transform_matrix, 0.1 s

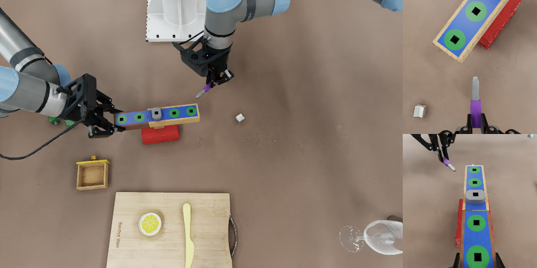R 499 -180 99, -7 64 -76, 99 11 0, 49. L 375 89 103, 7 -3 -100, -73 -68 -3, 15. Camera 848 10 803, -39 5 -92, 5 100 4
right matrix: -0.080 0.994 -0.072 0.499 0.760 0.108 0.641 -0.180 0.645 -0.003 -0.764 0.099; gripper: 0.049
left matrix: 0.680 -0.730 0.066 0.375 -0.730 -0.683 -0.031 0.089 0.068 -0.027 -0.997 0.103; gripper: 0.015

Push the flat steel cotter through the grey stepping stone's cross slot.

right gripper: 0.008
left matrix: 0.719 -0.692 0.069 0.365 -0.692 -0.722 -0.028 0.079 0.069 -0.028 -0.997 0.104; gripper: 0.000
